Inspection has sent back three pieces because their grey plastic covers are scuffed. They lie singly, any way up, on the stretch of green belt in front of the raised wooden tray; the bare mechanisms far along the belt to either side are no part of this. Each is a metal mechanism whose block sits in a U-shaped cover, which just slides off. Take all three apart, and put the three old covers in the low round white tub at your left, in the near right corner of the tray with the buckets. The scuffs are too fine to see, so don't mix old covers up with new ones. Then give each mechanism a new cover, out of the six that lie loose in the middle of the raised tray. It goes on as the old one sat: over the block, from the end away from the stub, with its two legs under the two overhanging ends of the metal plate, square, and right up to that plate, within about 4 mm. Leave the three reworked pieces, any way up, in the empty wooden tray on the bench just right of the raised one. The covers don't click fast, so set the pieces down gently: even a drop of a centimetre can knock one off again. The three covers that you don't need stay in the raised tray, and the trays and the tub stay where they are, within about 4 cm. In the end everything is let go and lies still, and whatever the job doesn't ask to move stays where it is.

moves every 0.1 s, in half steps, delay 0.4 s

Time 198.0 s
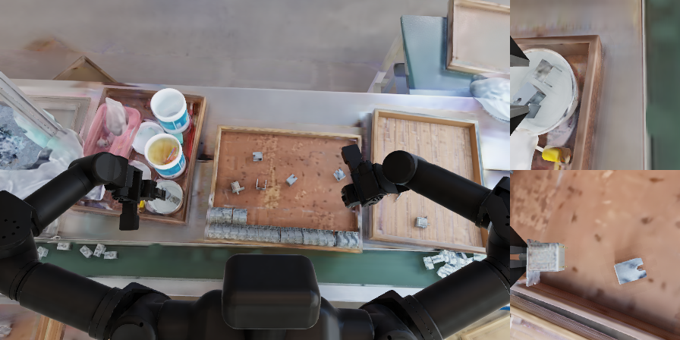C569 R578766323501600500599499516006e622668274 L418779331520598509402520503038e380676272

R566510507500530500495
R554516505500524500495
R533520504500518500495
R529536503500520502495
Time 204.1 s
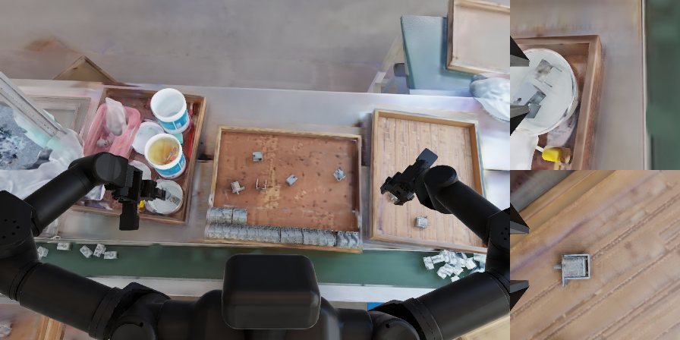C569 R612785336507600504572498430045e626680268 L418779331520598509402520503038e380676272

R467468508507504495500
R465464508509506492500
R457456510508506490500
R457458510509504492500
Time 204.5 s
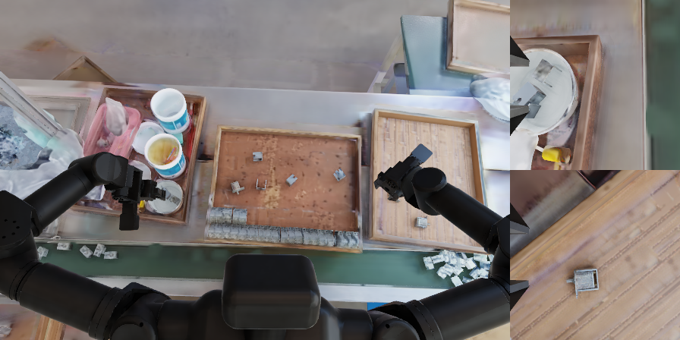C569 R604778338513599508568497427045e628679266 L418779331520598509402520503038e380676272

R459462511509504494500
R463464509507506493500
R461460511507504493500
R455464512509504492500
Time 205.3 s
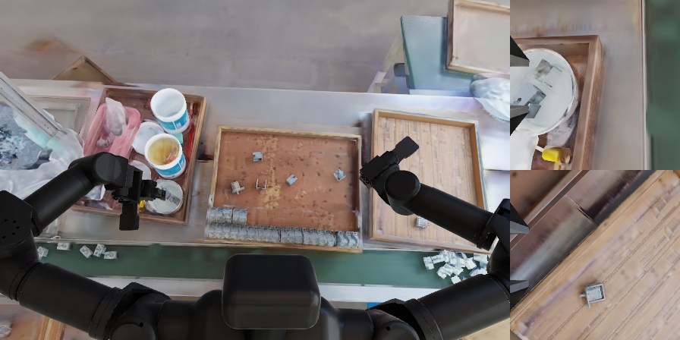C569 R590762341527595518559498420045e624676272 L418779331520598509402520503038e380676272

R449518511509504492500
R447520509507504493500
R450522507505504493500
R455518508507504493500e445500554
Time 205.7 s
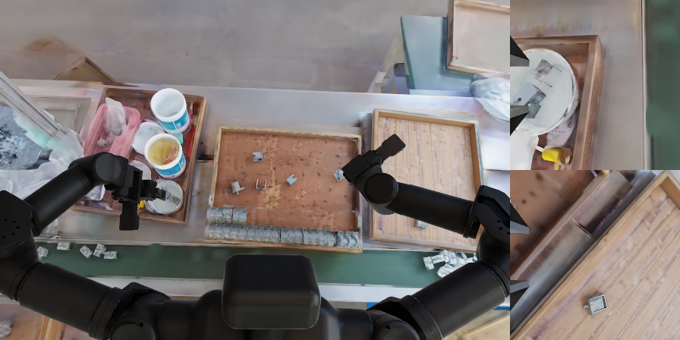C569 R581762345533592523556501417045e618677280 L418779331520598509402520503038e380676272

R457518508507504493500e442496551
R463512511507502493500
R467512508505504495500
R482510501
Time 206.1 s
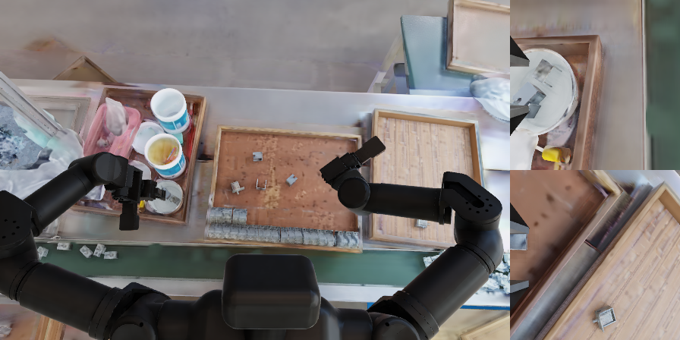C569 R572766346537589526553502415045e610680289 L418779331520598509402520503038e380676272

R494504499e487494508
Re494490503
hold
hold
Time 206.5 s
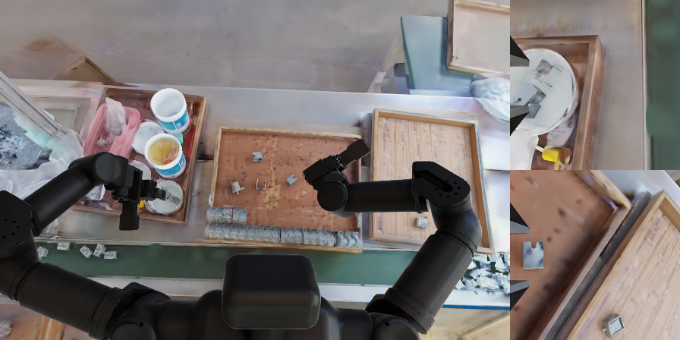C569 R566768348541587528551504414045e602680296 L418779331520598509402520503038e380676272

hold
R516510511500498500505
R532520523500498500505
R536534518
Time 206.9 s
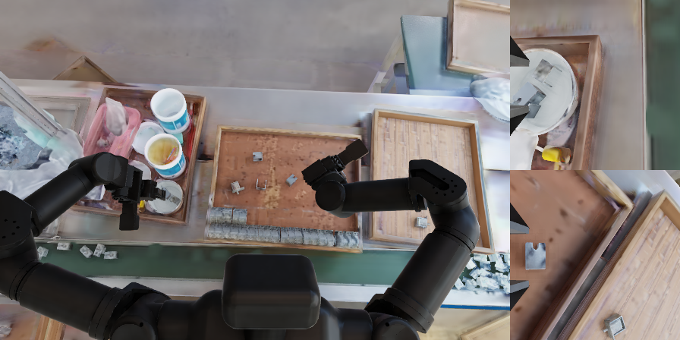C569 R566768348541587529552504415045e601680296 L418779331520598509402520503038e380676272

R522544510
R510544500
R502538498
R500522498
R502508498
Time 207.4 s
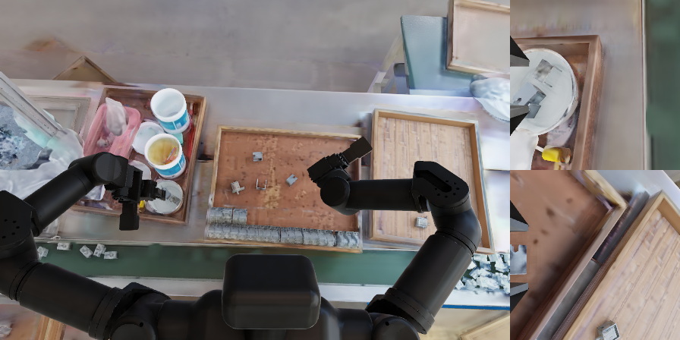C569 R571775352541587529552504415049e602683296 L418779331520598509402520503038e380676272

hold
hold
R500502500500502500460
R500502500500502500460
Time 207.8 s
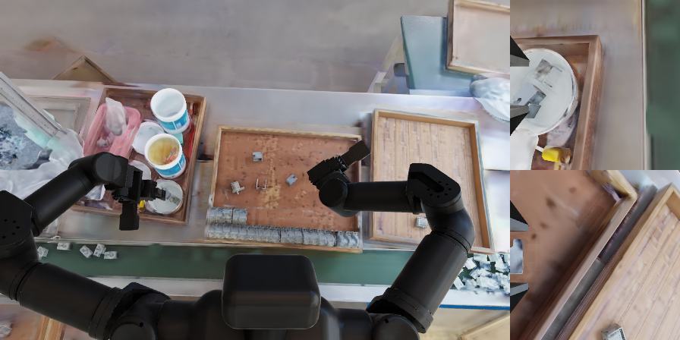C569 R571778352541587529552504415049e601685296 L418779331520598509402520503038e380676272

R500502500498500500464
R500502500498500500470
R500500500500500500470
R500500498500500500470
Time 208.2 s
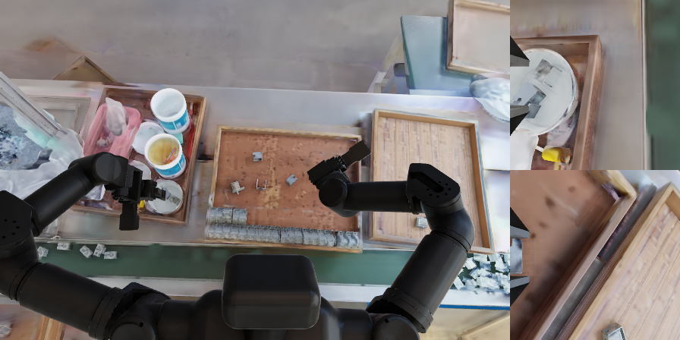C569 R571778352541587528552504414031e601685296 L418779331520598509402520503038e380676272

R500478498
R500452500
R523434492500498498490
R543432478500496498490
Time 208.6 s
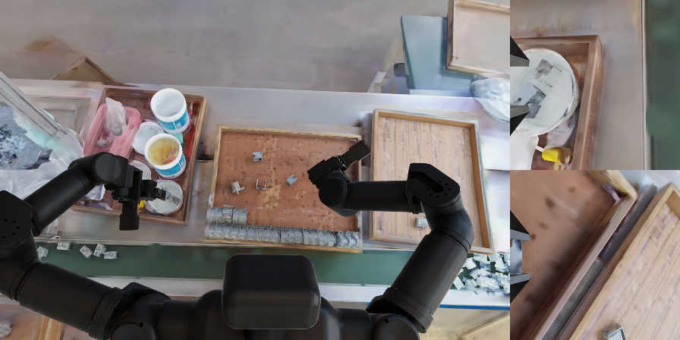C569 R571778351541587528552503414031e602683295 L418779331520598509402520503038e380676272

R559446467497494496490
R563458465495492497490
R552472471495494497490
R537478481497494496490
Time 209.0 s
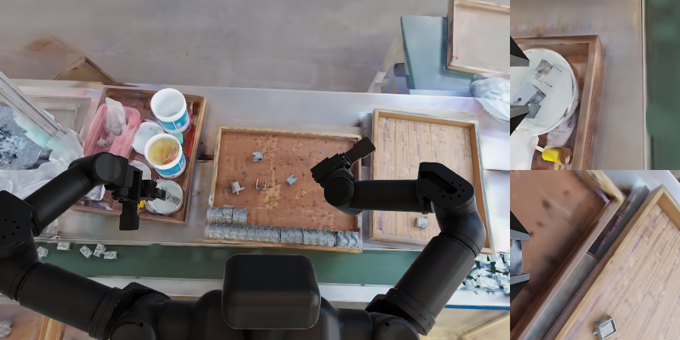C569 R577767348541587528554501416031e608677290 L418779331520598509402520503038e380676272

R546492482493486493490e523468468
R564502481486480490490e529468458
R560506485488484492490
R548506496493488495490
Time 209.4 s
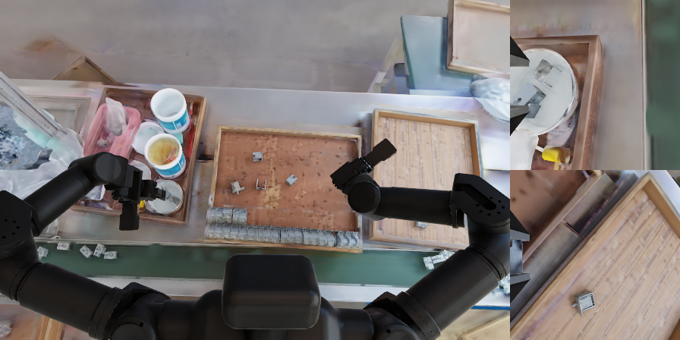C569 R585762343542587527558498418031e617672282 L418779331520598509402520503038e380676272

R555516492488480492490
R571524489484474489490
R569522490482476489490
R558516494484478489490
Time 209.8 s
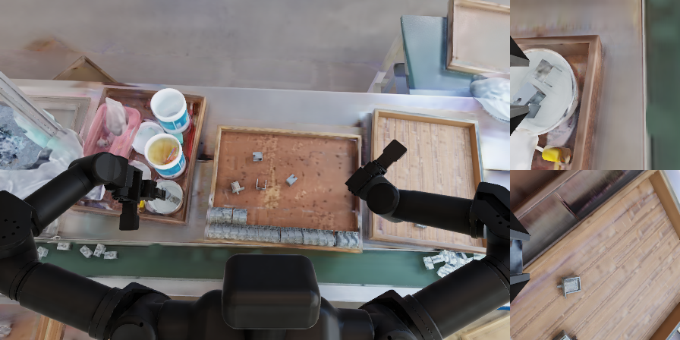C569 R596764339543587525568487428031e621668275 L418779331520598509402520503038e380676272

R550512497486476488490
R548514494484476491490
R555516492480470489490
R564520493475464486490
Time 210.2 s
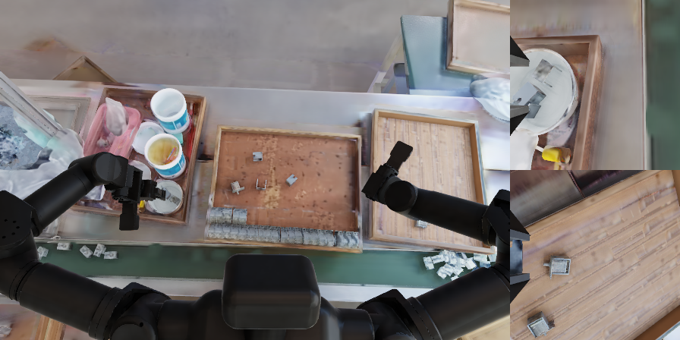C569 R610770336545587522580472447031e624666271 L418779331520598509402520503038e380676272

R554514495479470487490
R538508497484478491490
R546514496476468488490
R562520493469456485490
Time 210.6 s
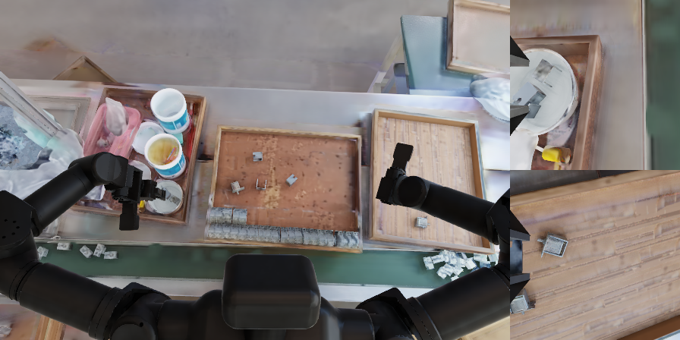C569 R620774334547587518587459472031e622664273 L418779331520598509402520503038e380676272

R557518492471462485490
R543514490476472488490
R537514493478470490490
R541516493474468490490
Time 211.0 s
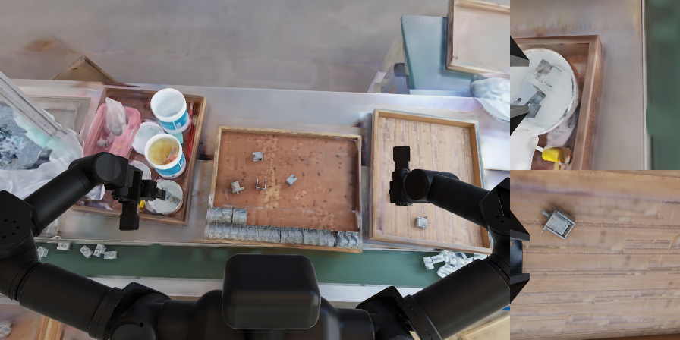C569 R628777333548586516587451500031e619662277 L418779331520598509402520503038e380676272

R549518489466460490490
R557520490461450487490
R547516490470462489490
R531512490478476492490
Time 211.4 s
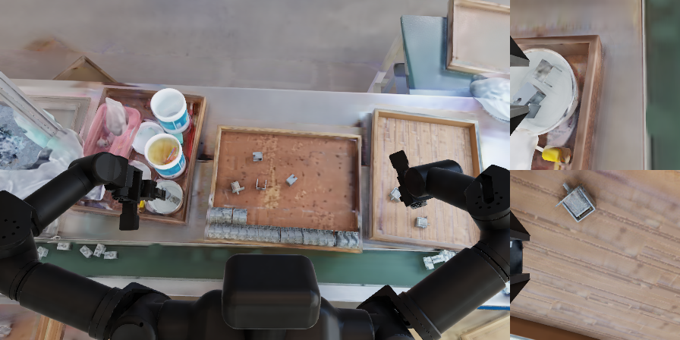C569 R638781331551585511578448535031e613662285 L418779331520598509402520503038e380676272

R535512492472468493490
R543516490464456492490e483518517
R559522488449442489490e480526522
R568528484437430489490
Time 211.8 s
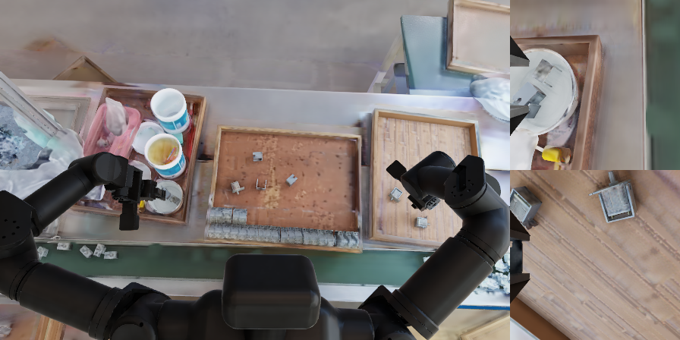C569 R646784329554584507564453561031e608664290 L418779331520598509402520503038e380676272

R562528483445438489490
R553524480454452490490
R533538490471470495490
R518550497487486496490
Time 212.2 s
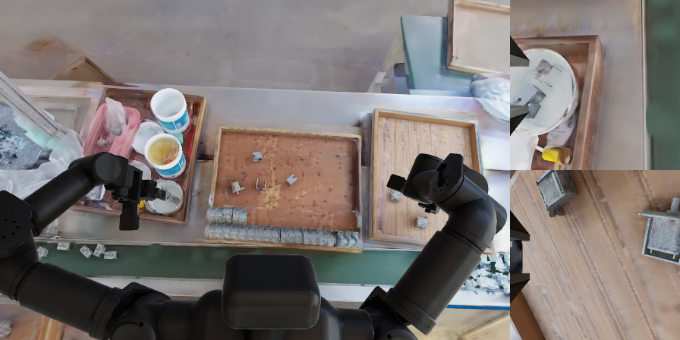C569 R658790327558582501521484596031e603670295 L418779331520598509402520503038e380676272

R507550495496494499490
R498542498e505542495
R498522502
R498508500
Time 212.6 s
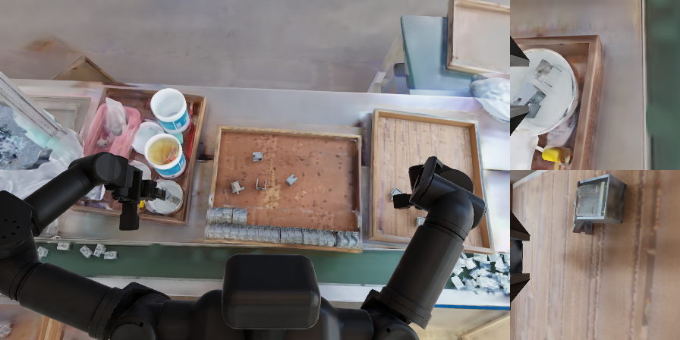C569 R664796325561579497503501600031e600677297 L418779331520598509402520503038e380676272

hold
hold
hold
R500500502500500500517
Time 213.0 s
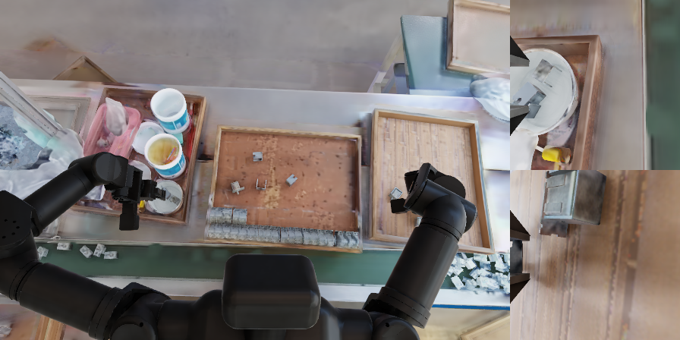C569 R664802325561579498502502600031e600683297 L418779331520598509402520503038e380676272

R500500502500500500517
R500500502500500500515
hold
hold
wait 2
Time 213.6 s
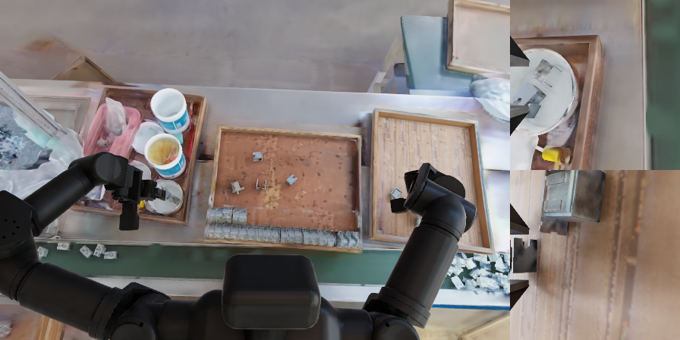C569 R664802325561579498502501600046e600683297 L418779331520598509402520503038e380676272

R500476500
R500454500
R485440505508510501500
R468438504516518501500
R428444509534532506500
R398450508548546510500
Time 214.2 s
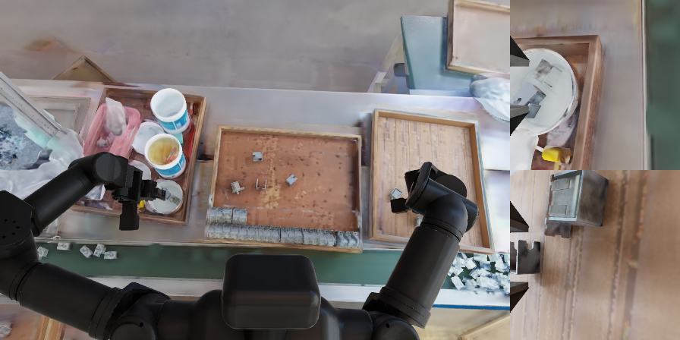C569 R664798325561579498501502600047e600678297 L418779331520598509402520503038e380676272

R386454512549544512500e542452460
R390456511545540512500e549470455
R413468511535530512500
R437474511524520508500
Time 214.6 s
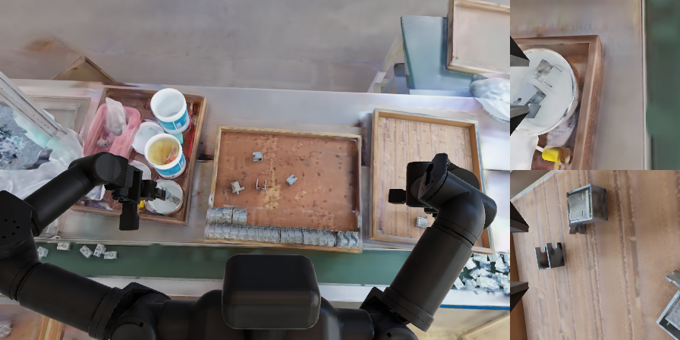C569 R649785325558581503530476592047e604666293 L418779331520598509402520503038e380676272

R450478505519518507500
R452480504517516507500
R434470506526520510500
R412460507533526512500
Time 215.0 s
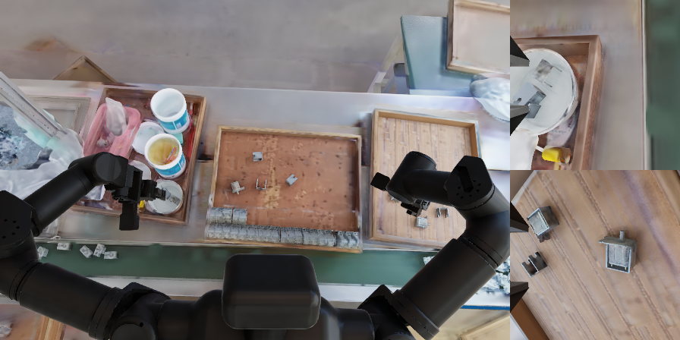C569 R633779326554583510550458576047e610660287 L418779331520598509402520503038e380676272

R420466508529522513500
R441472509522516510500e524504473
R452478502516512509500e520506476
R452480502514510512500
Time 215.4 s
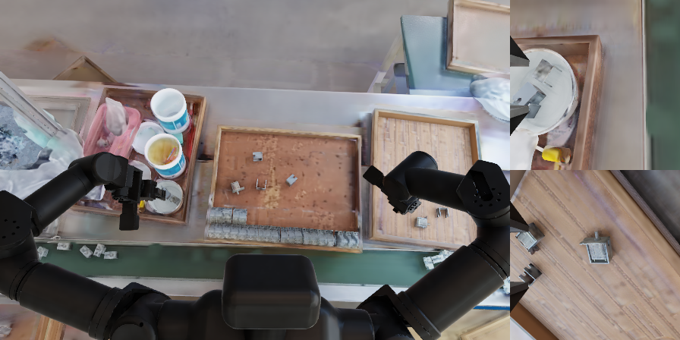C569 R618773327551584518564449557047e614660282 L418779331520598509402520503038e380676272

R438472503519514513500
R424464505523516516500
R438472505517510515500
R460480503510506510500
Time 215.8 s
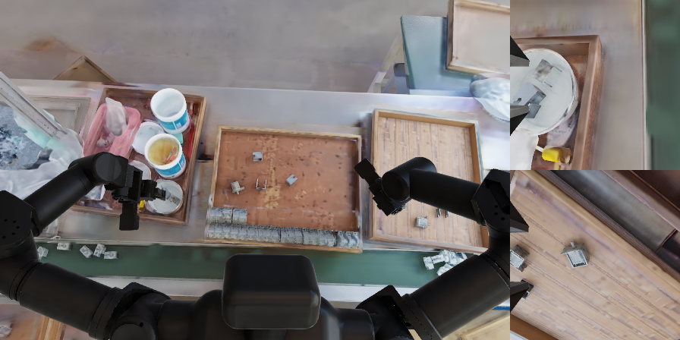C569 R608768328547585524574448543047e618659277 L418779331520598509402520503038e380676272

R452484502510506512500
R434484504511508516500
R401494503508508523500
R375504504507508529500
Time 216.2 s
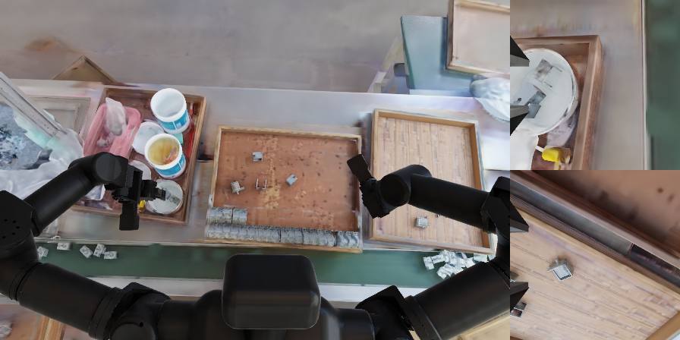C569 R597764329541586529581451533047e620659275 L418779331520598509402520503038e380676272

R366512499505506530500
R368518499501504528500
R388516498496500525500
R410514498495498519500
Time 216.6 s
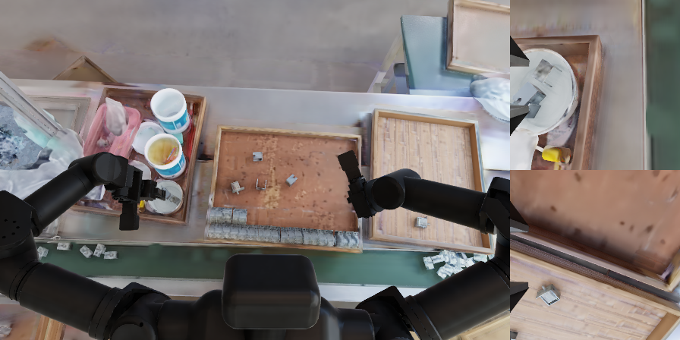C569 R574762330526590534591466522047e617661279 L418779331520598509402520503038e380676272

R439510499496500513500
R455506498495500509500
R437506501492498512500
R413510501489496516500
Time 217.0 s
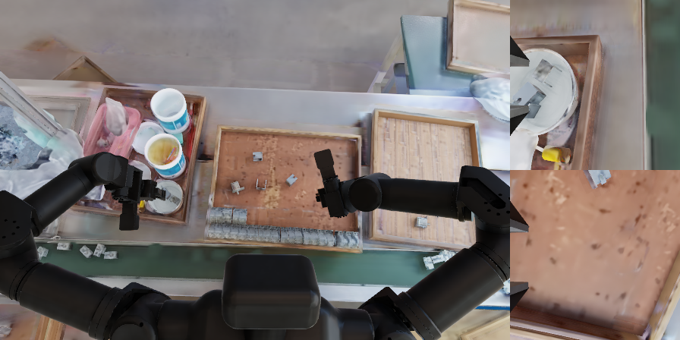C569 R553765330511594532596481521047e612663286 L418779331520598509402520503038e380676272

R407510500487496517500
R411510500487496517500
R433508502490496512500
R455506500491496506500
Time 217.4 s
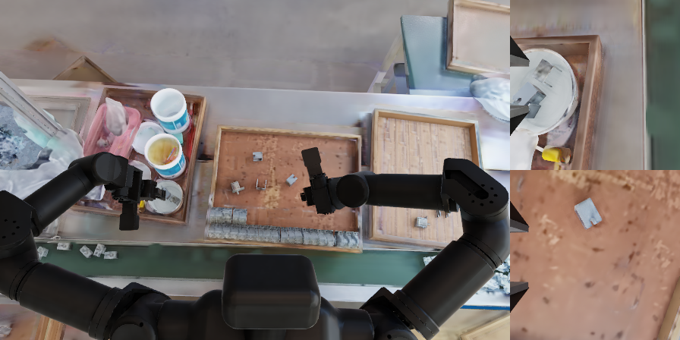C569 R538767330501597526597493524047e605665292 L418779331520598509402520503038e380676272

R441506498489496508500
R421506500486494511500
R392510499480490514500
R372512500475488517500
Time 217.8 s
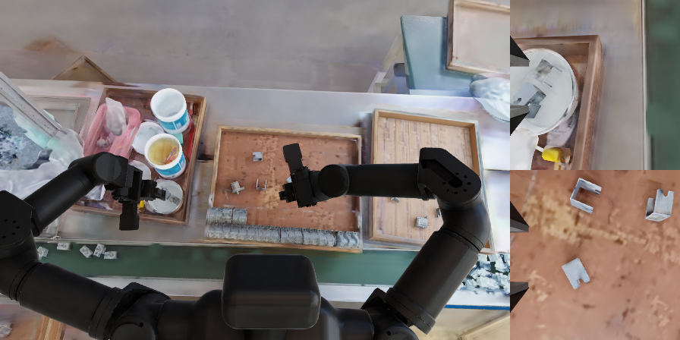C569 R525768330492598518596503526047e595667299 L418779331520598509402520503038e380676272

R380512499476490514500
R399510502481492509500e421550522
R429508500487492506500e447550511
R451506499489496506500
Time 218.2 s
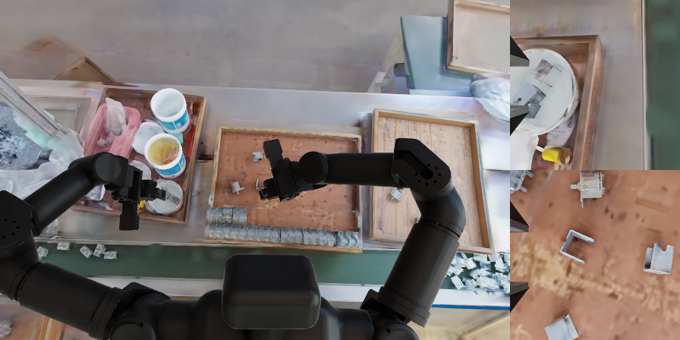C569 R502770330481598501593518531047e582672305 L418779331520598509402520503038e380676272

R478502500494500503500
R492500499
hold
hold
